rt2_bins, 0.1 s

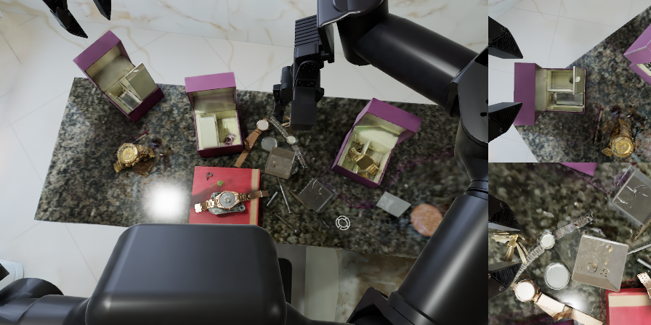R 457 -132 51, -7 0 -100, 0 100 0, 40. L 546 304 234, 0 1 -100, -80 60 1, 55. Camera 113 -52 761, 29 4 -96, 9 -100 -1

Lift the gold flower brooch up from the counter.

0 129 128 130 128 127 128 167 128 128 128 128 128 128 117
